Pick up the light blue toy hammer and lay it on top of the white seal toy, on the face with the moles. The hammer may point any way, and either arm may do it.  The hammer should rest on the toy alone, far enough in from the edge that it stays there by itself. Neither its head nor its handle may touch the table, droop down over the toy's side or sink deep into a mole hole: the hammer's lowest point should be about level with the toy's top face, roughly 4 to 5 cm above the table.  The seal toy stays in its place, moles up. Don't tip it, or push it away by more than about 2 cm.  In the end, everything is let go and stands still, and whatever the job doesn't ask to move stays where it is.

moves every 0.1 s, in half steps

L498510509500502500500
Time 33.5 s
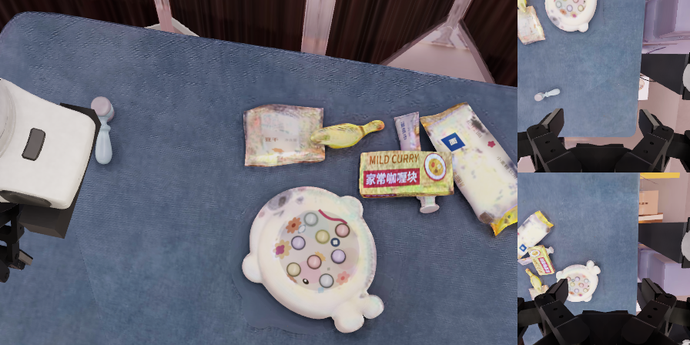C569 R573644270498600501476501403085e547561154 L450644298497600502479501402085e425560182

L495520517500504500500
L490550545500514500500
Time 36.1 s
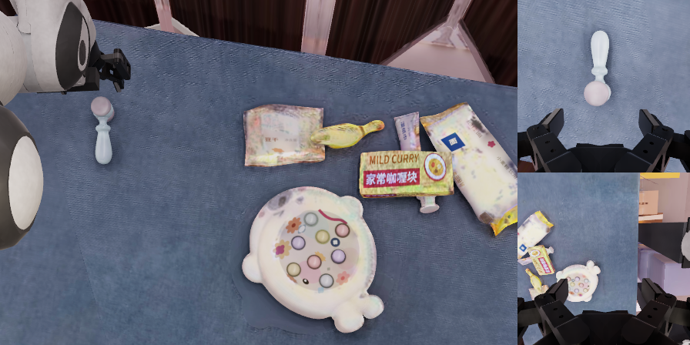C569 R573644270498600501476501403085e547561154 L430744385499600502400499495085e434607294

L499506504
L500506500
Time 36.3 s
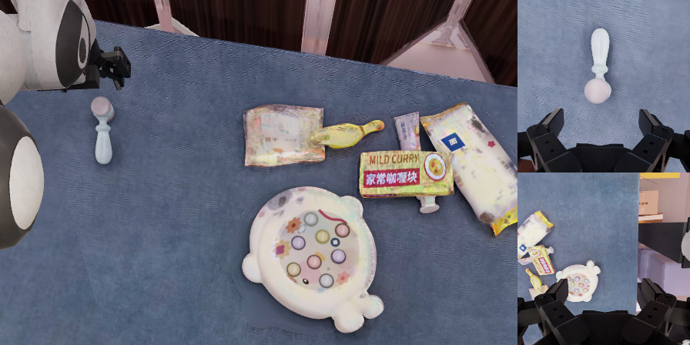C569 R573644270498600501476501403085e547561154 L431744386499600502400499495085e434608294

L500508498
L498508498
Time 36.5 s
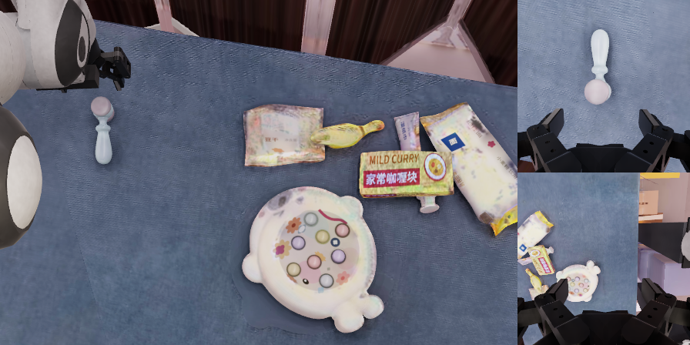C569 R573644270498600501476501403085e547561154 L430744386500600501400500496085e433608294

L498508500
L500506500
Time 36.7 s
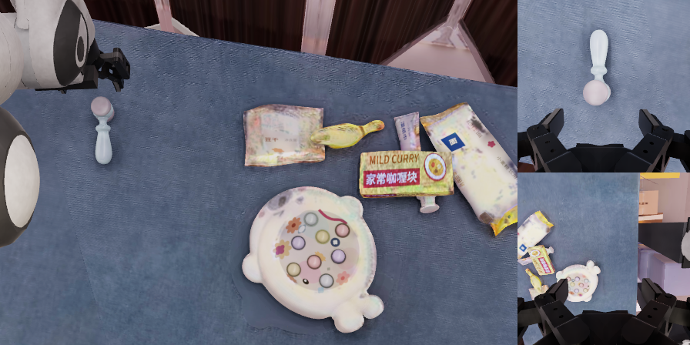C569 R573644270498600501476501403085e547561154 L430745386500600501400500497085e433609294

hold
hold
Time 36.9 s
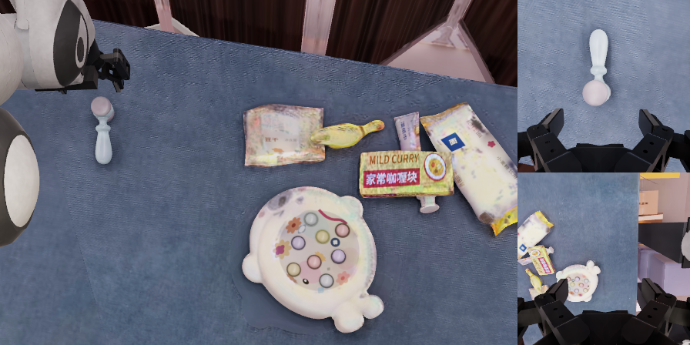C569 R573644270498600501476501403085e547561154 L430745386500600501400500497085e432609294

hold
hold
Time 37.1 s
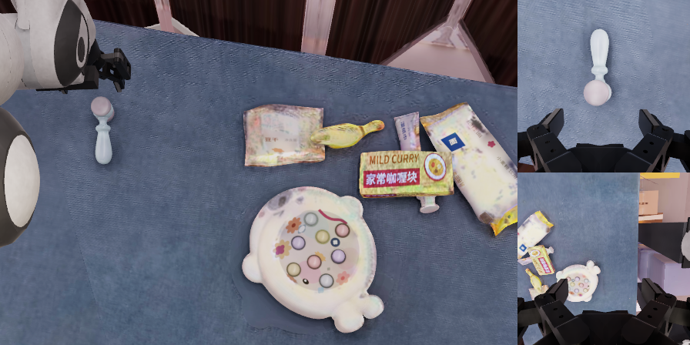C569 R573644270498600501476501403085e547561154 L430745386500600501400500497085e432609294

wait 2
L500510498
L501522496
L503550493
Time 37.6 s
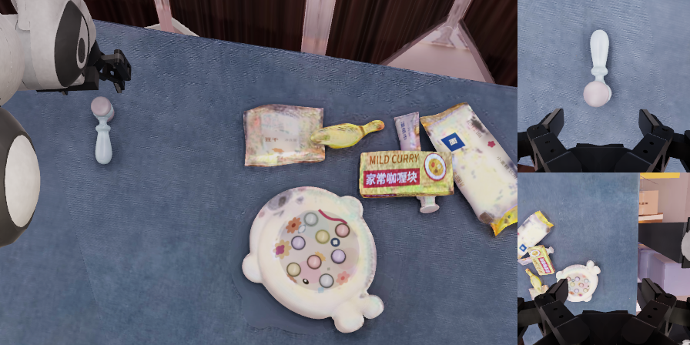C569 R573644270498600501476501403085e547561154 L430746385500600500400500497085e432610294

L507576493
L507580497
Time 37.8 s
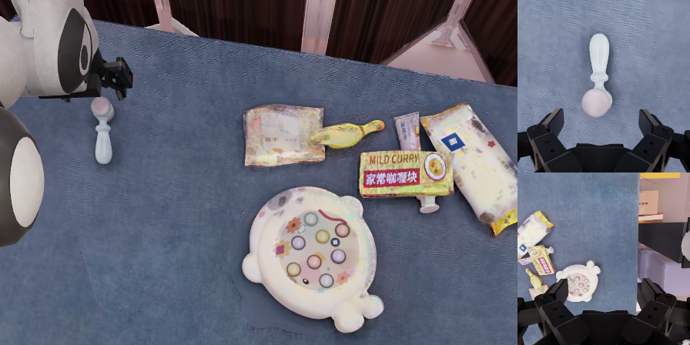C569 R573644270498600501476501403085e547561154 L431751383500600498400500497085e433613295

L506576501
L505558507
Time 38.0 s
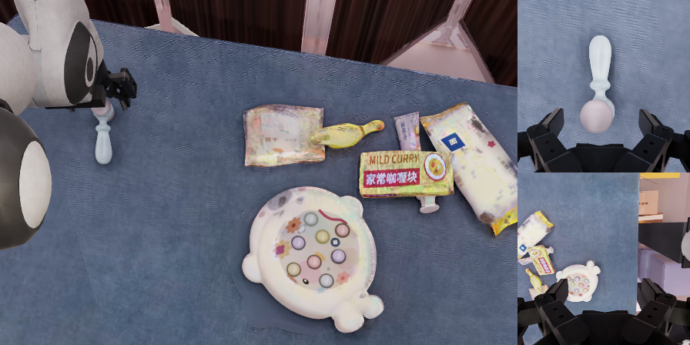C569 R573644270498600501476501403085e547561154 L431757382500600498400500497085e433616296

L504542511
L503524514506500501500
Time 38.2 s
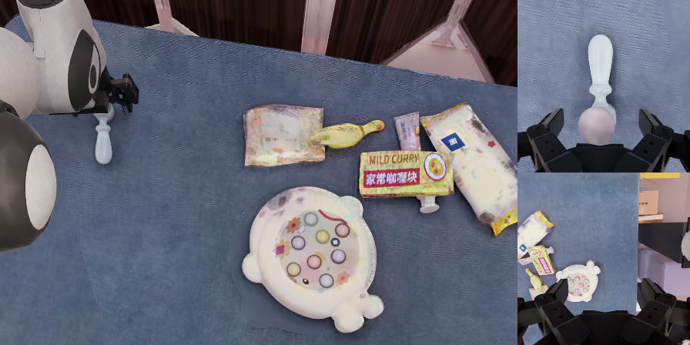C569 R573644270498600501476501403085e547561154 L431759382500600498400500497085e433619297

L501510516506500501500
L501504514
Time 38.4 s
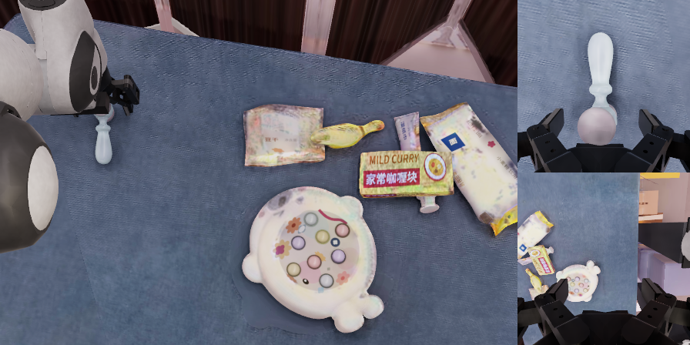C569 R573644270498600501476501403085e547561154 L432760382500600498400500498085e433620297

L500502512
L502502510
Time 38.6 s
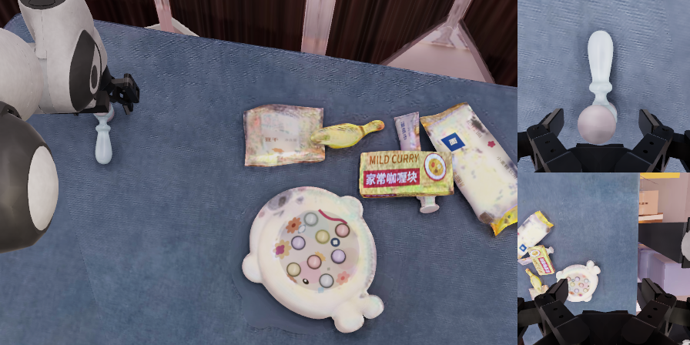C569 R573644270498600501476501403085e547561154 L432760383500600499400500498085e433620297

L502504508
L501504506
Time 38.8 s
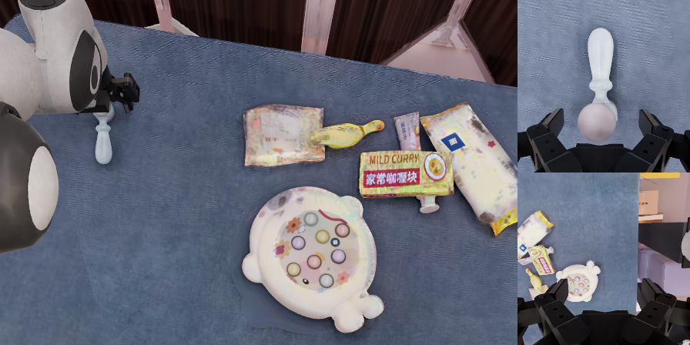C569 R573644270498600501476501403085e547561154 L432760383500600500400500498085e433620297

L501504504
hold
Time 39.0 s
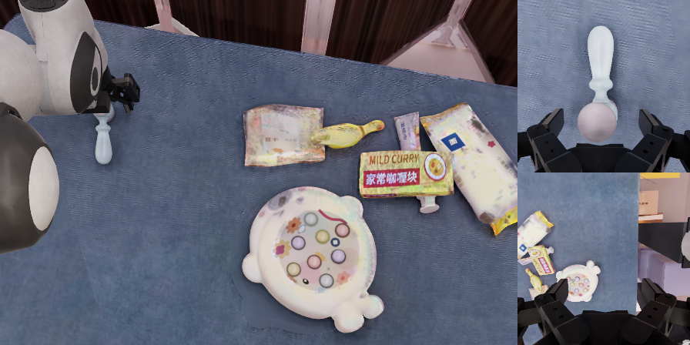C569 R573644270498600501476501403085e547561154 L432761384500600500400500498085e433620297

hold
hold
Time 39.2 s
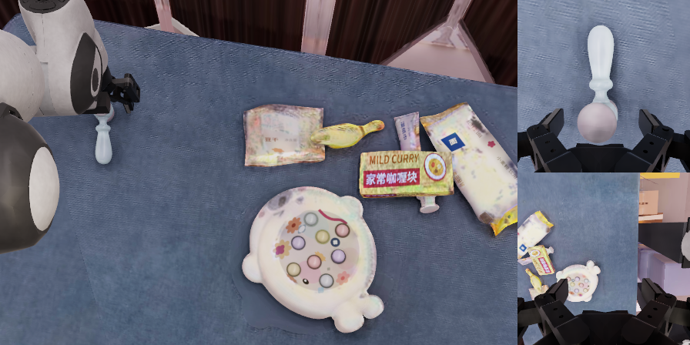C569 R573644270498600501476501403085e547561154 L432761384500600501400500498085e433621297

hold
hold
L500498500500498500460
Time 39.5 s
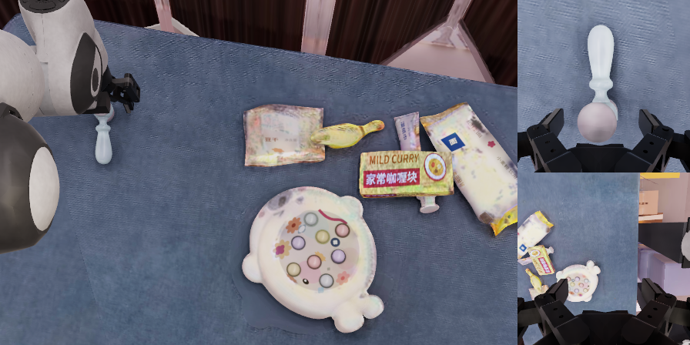C569 R573644270498600501476501403085e547561154 L432761384500600501400500498083e433621297

L500498500500498500460
L500498500500498500460
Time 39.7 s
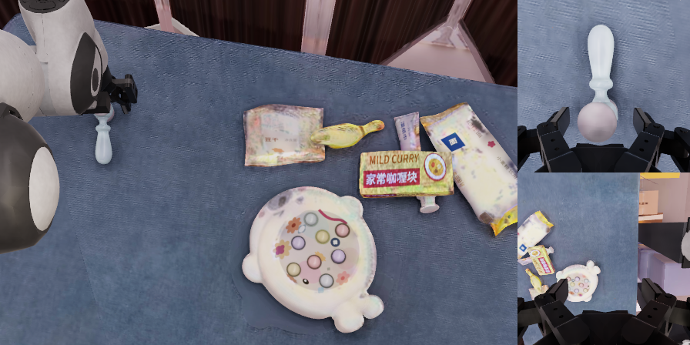C569 R573644270498600501476501403085e547561154 L432761384500600501400500498072e433621297

L500498500500498500460
L500498500500500500460
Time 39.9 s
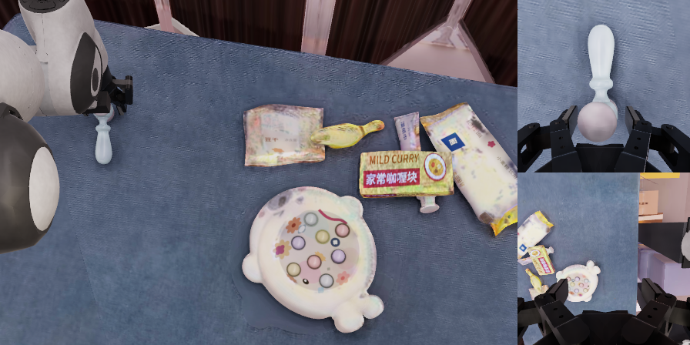C569 R573644270498600501476501403085e547561154 L432761384500600501400500497050e433621297

L500498500500500500460
L500500498500500500460
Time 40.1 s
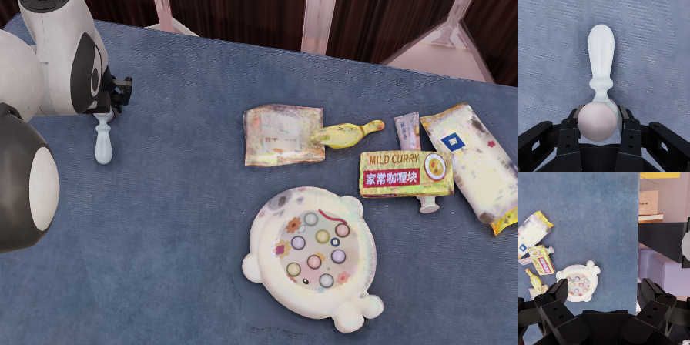C569 R573644270498600501476501403085e547561154 L432761384500600501400500497035e433621297

L500500498500500500463
L500500498498500500467
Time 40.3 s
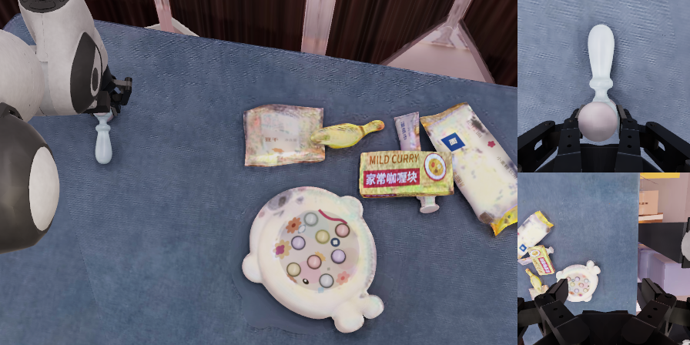C569 R573644270498600501476501403085e547561154 L432761384500600501400500497032e433621297

L500500498498500500467
L500500498498500500467
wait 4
L502486498
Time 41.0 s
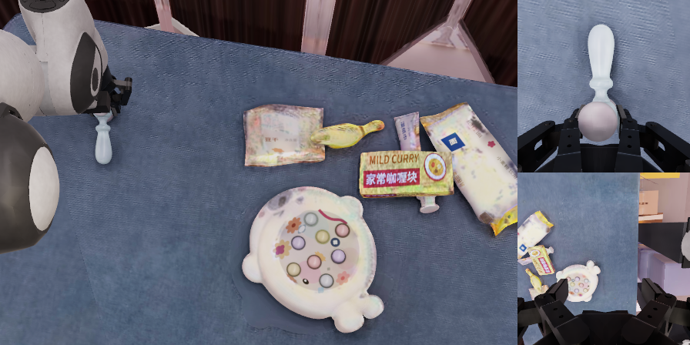C569 R573644270498600501476501403085e547561154 L432761384500600501400500497032e433621297

L500472498
L502434498
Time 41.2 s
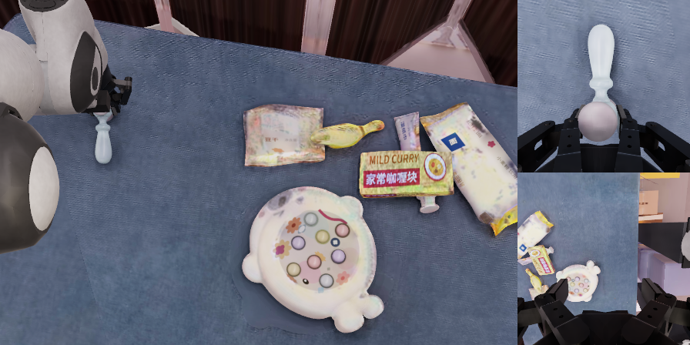C569 R573644270498600501476501403085e547561154 L432760384500600501400500497032e433620297

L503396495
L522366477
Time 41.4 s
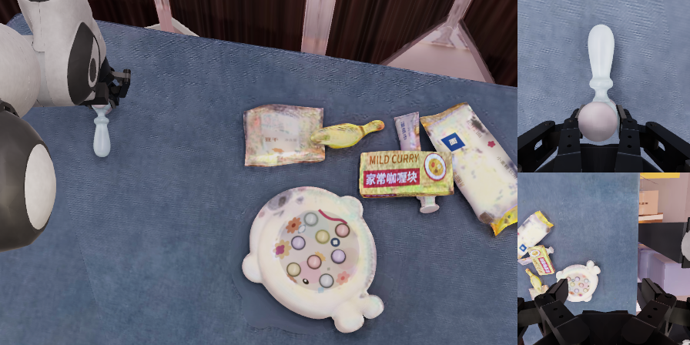C569 R573644270498600501476501403085e547561154 L432757386500600501400500497032e433618296

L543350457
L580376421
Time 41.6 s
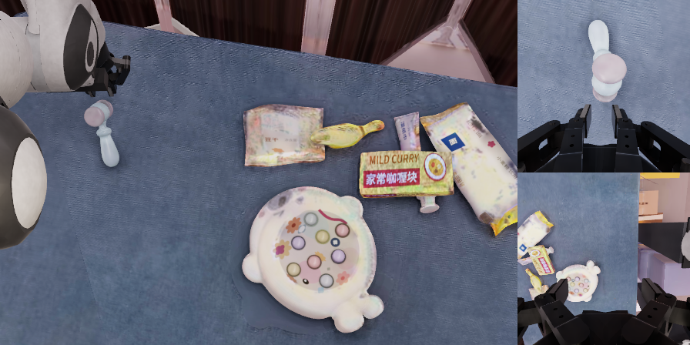C569 R573644270498600501476501403085e547561154 L435745386500600502400500497021e434609294

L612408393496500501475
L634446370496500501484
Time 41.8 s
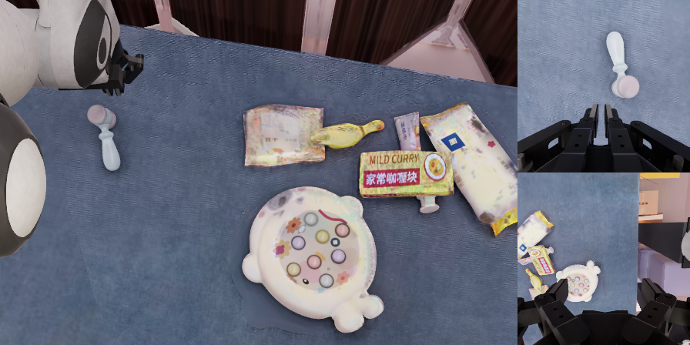C569 R573644270498600501476501403085e547561154 L444738381500600501400500497005e437601291

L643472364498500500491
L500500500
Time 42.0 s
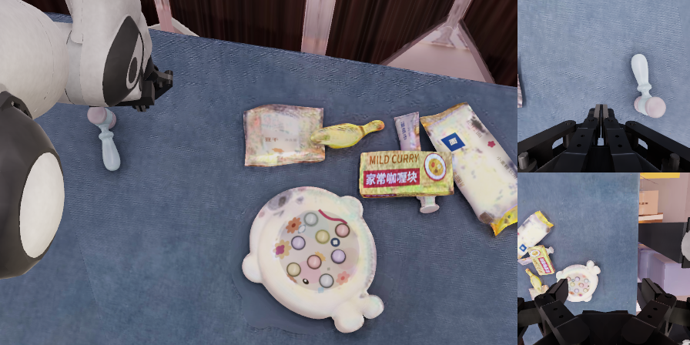C569 R573644270498600501476501403085e547561154 L453737375500600500400500497001e441597289

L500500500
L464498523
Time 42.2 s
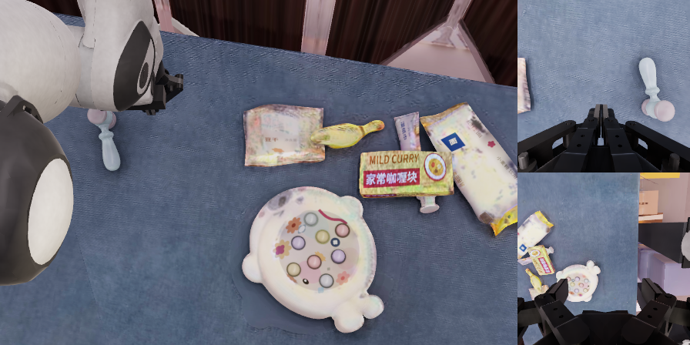C569 R573644270498600501476501403085e547561154 L457737373500600500400500498001e443596288

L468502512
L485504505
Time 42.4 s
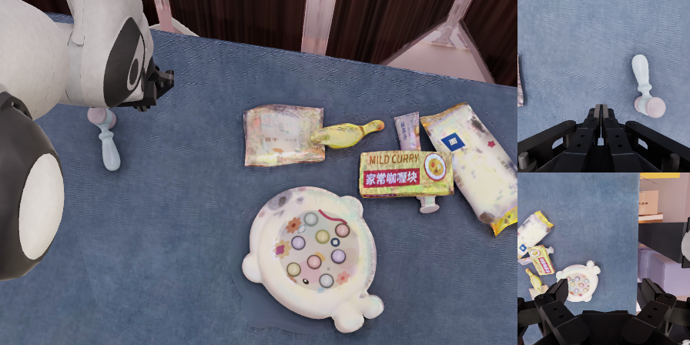C569 R573644270498600501476501403085e547561154 L453736374500600500400500496001e442596288

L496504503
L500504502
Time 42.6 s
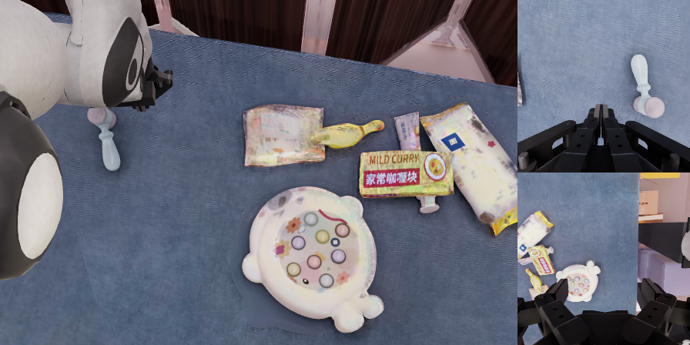C569 R573644270498600501476501403085e547561154 L453737374500600500400500496001e441596288

L500504502
L487506505498500498540
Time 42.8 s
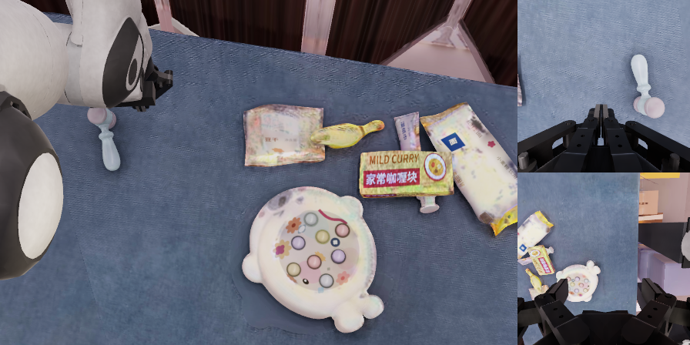C569 R573644270498600501476501403085e547561154 L453737374500600500400500496003e441596288

L473508509498498498540
L436516519500486498540
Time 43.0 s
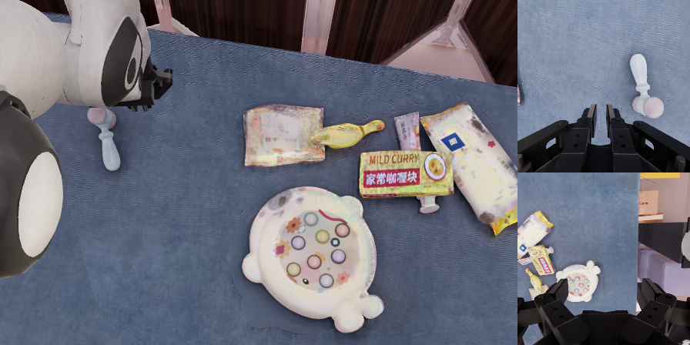C569 R573644270498600501476501403085e547561154 L452737375500600500400500495017e441597289

L401522527500474500540
L384526531500468500540
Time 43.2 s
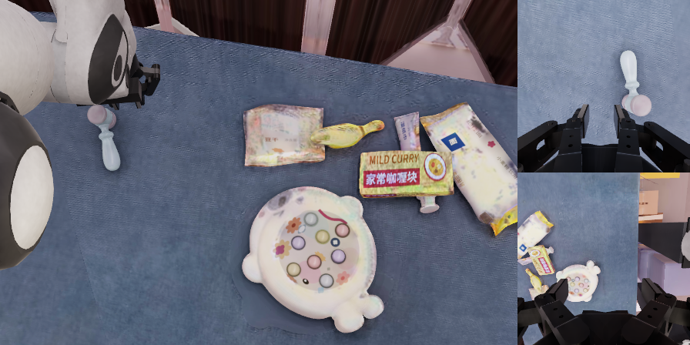C569 R573644270498600501476501403085e547561154 L447738376499600500400499492030e439598290

L382528533500466498540
L414522527500474498540
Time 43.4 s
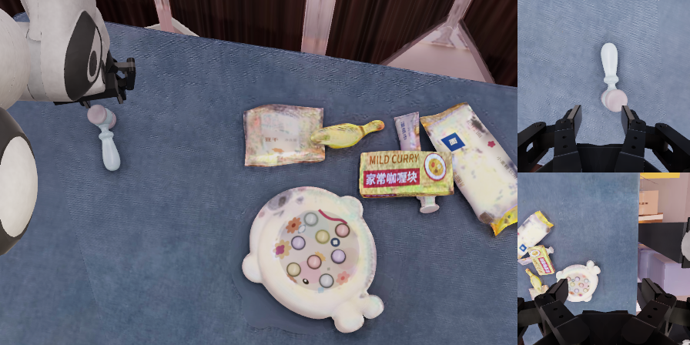C569 R573644270498600501476501403085e547561154 L434741379499600500402499483050e435601291

L445516521499482496539
L478510512500488498530
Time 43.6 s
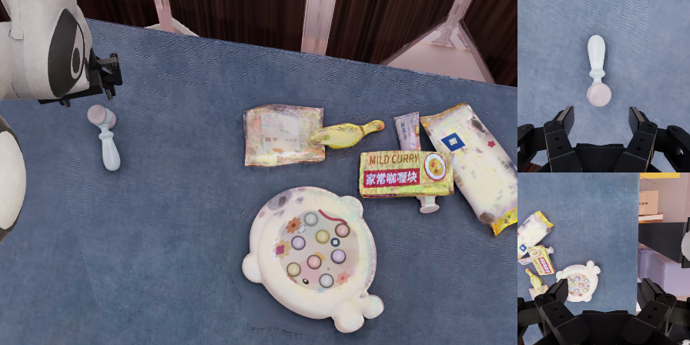C569 R573644270498600501476501403085e547561154 L429742380499600500402499479067e432603292

L500504508500492498522
L507500505500494498514
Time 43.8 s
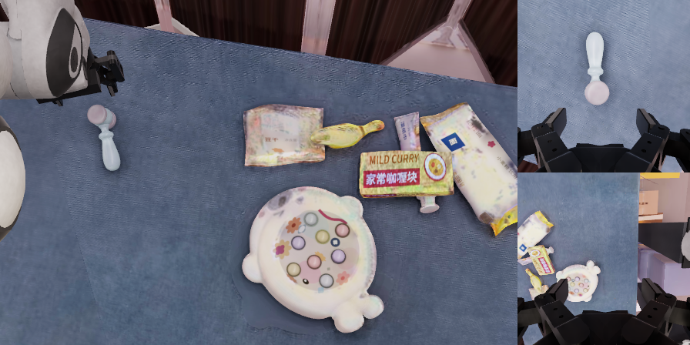C569 R573644270498600501476501403085e547561154 L429743381499600501402499479082e432604292

L507498503500494498506
L506498501497494496500
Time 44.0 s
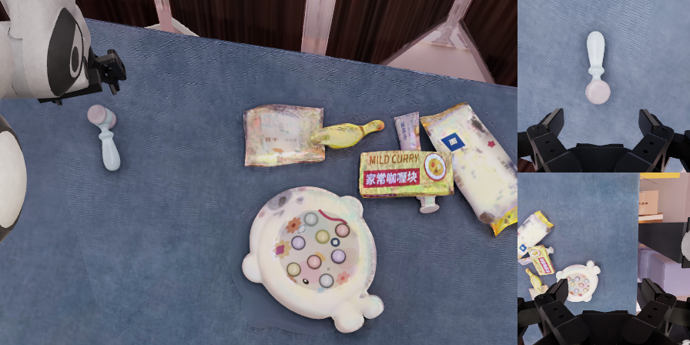C569 R573644270498600501476501403085e547561154 L429742381499600501402499478085e432604292

L504498499497494496500
hold
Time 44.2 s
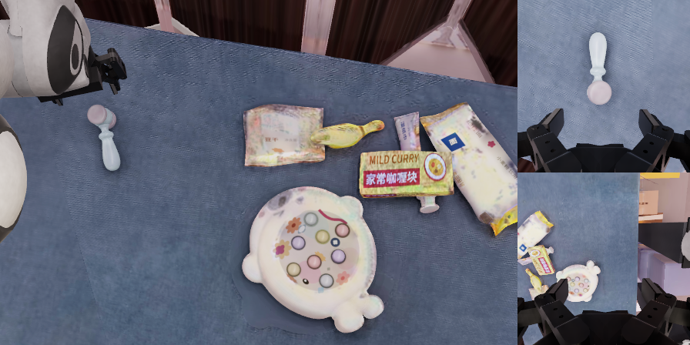C569 R573644270498600501476501403085e547561154 L430742381500600500403500477085e432604292

hold
hold
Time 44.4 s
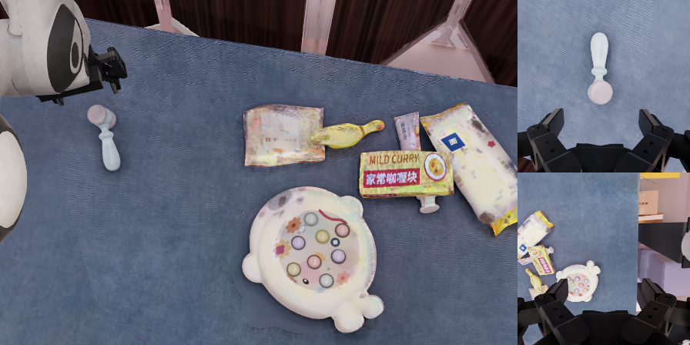C569 R573644270498600501476501403085e547561154 L430742381501600500403500476085e432604292

hold
hold
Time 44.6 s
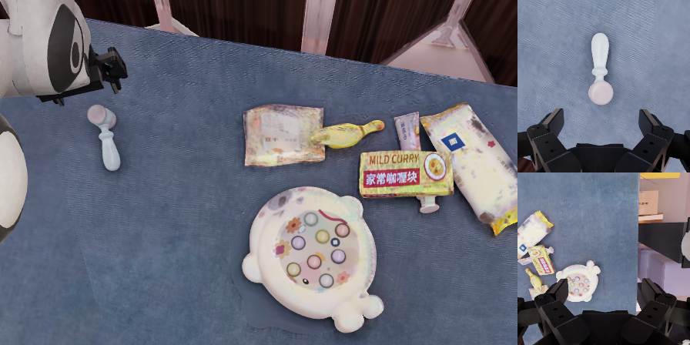C569 R573644270498600501476501403085e547561154 L430742381501600500403500476085e432604292

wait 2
L500514500
L502528498
L506560497500502502500
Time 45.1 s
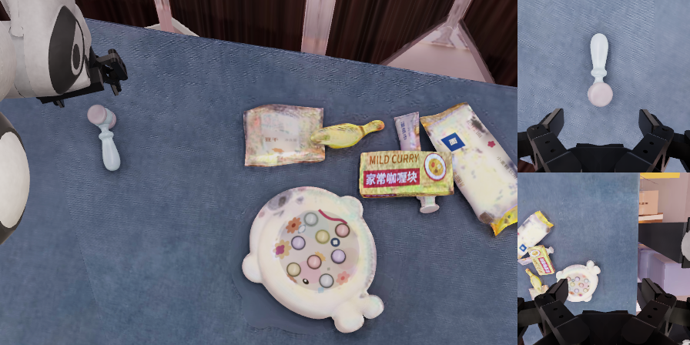C569 R573644270498600501476501403085e547561154 L430744380500600499403500476085e432605293

L509590496502504502500
L508594500
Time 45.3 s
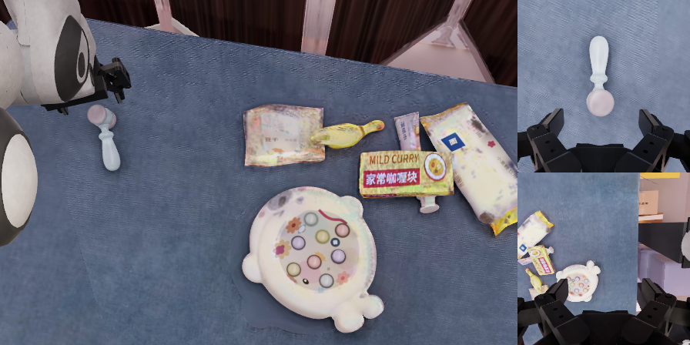C569 R573644270498600501476501403085e547561154 L431750379500600498403500477085e433609294

L507588507
L504566511
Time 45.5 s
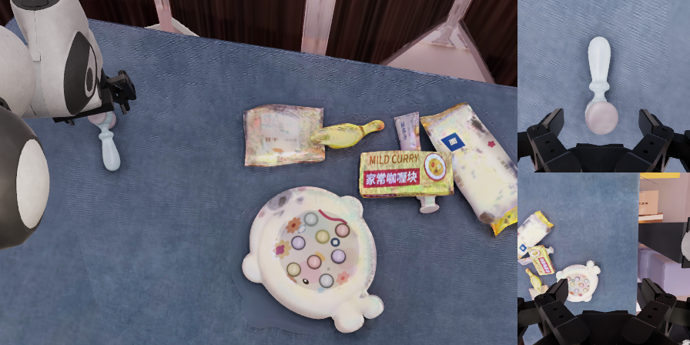C569 R573644270498600501476501403085e547561154 L431757378500600497403499477085e433614295

L503546516
L501522516506500499500
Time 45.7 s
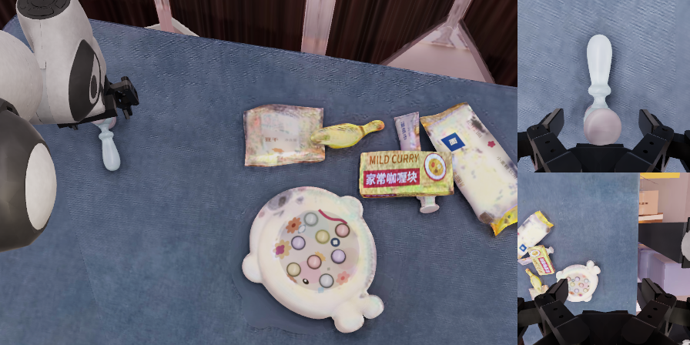C569 R573644270498600501476501403085e547561154 L431761378500600497403499477085e433617296

L501508516
L501500514
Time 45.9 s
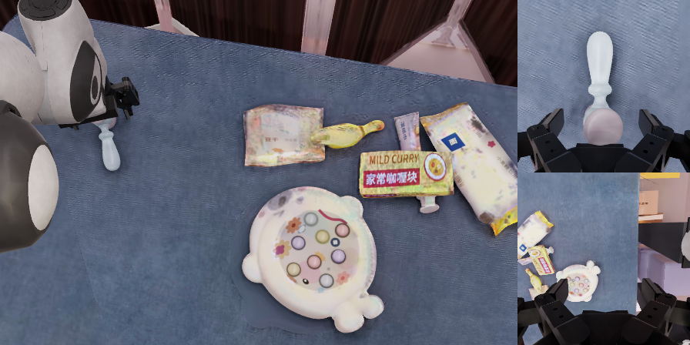C569 R573644270498600501476501403085e547561154 L431761379500600498403499477085e433618296

L500498512
L500500508
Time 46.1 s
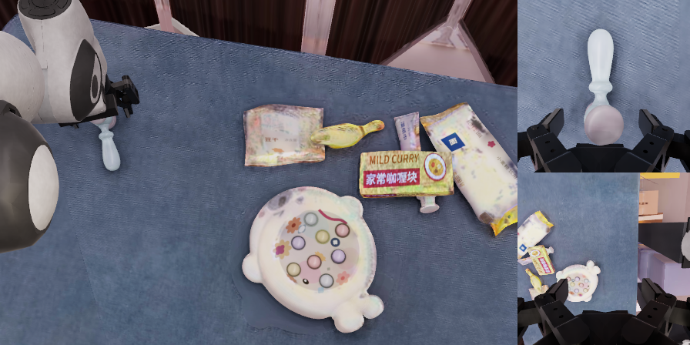C569 R573644270498600501476501403085e547561154 L432761379500600498403499477085e433618296

L501500506
L501502504
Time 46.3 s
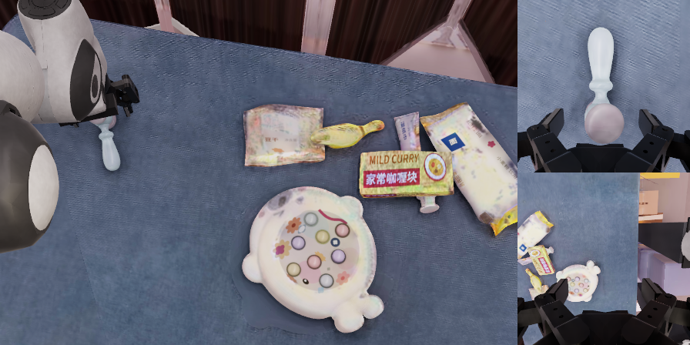C569 R573644270498600501476501403085e547561154 L431761380500600499403500477085e433618296

hold
hold
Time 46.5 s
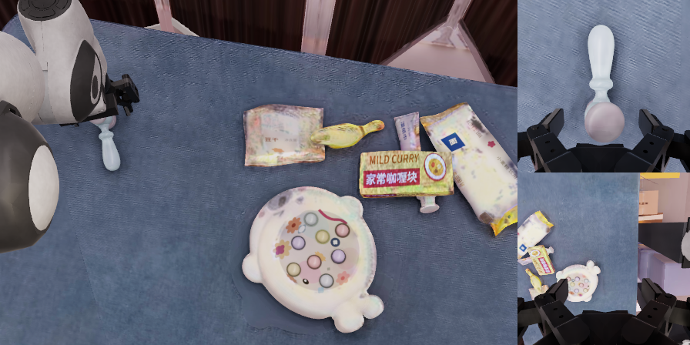C569 R573644270498600501476501403085e547561154 L431761380500600500403500477085e433618296

hold
hold
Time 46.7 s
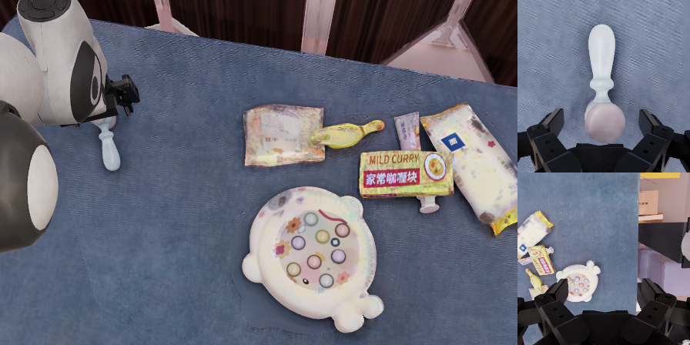C569 R573644270498600501476501403085e547561154 L432761380500600500403500477085e433618297

hold
hold
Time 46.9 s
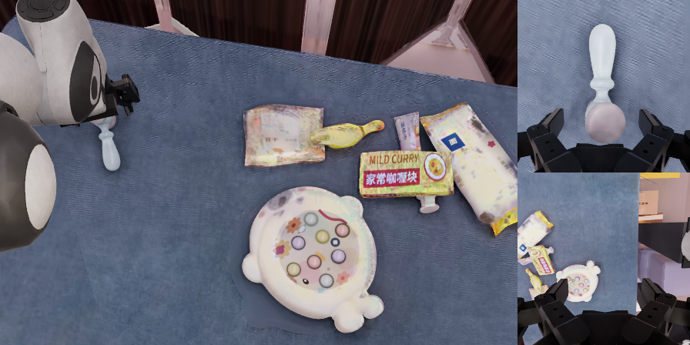C569 R573644270498600501476501403085e547561154 L432761380501600500403501477085e433618297

hold
hold
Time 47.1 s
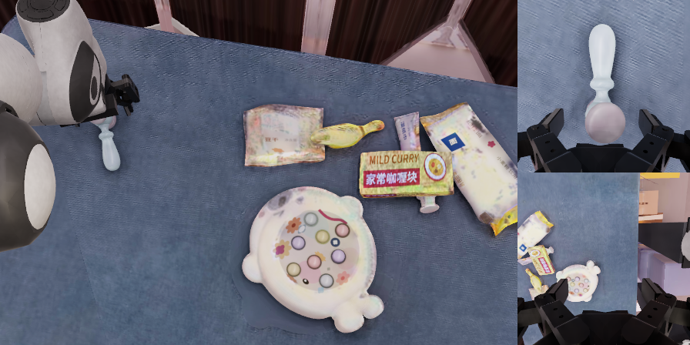C569 R573644270498600501476501403085e547561154 L432761380501600500403501477085e433618297

hold
L500498498500500502460
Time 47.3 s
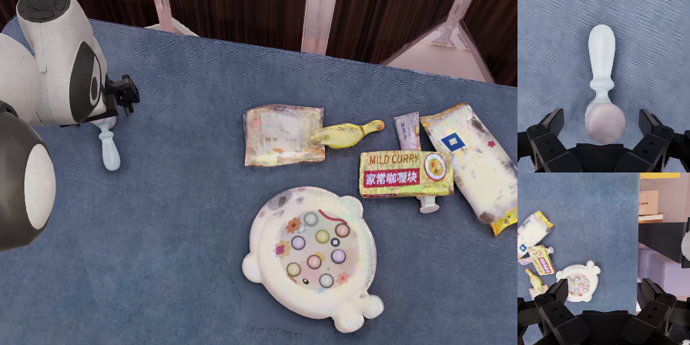C569 R573644270498600501476501403085e547561154 L432761380501600500403501477083e433618297

L500498498500500502460
L500496498500500502460
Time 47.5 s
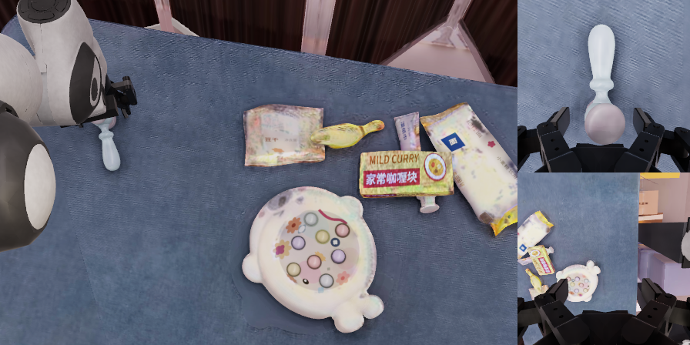C569 R573644270498600501476501403085e547561154 L432762380500600500403500477068e433618297

L500496498500500500460
L500496500500500500460
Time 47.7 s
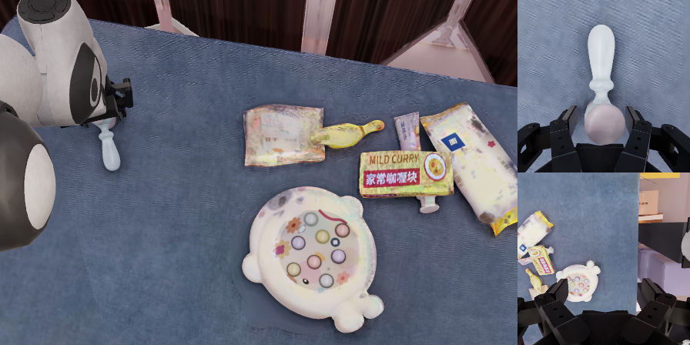C569 R573644270498600501476501403085e547561154 L432762380500600500403500477050e433618297

L500496500500500500460
L500496500500500500460
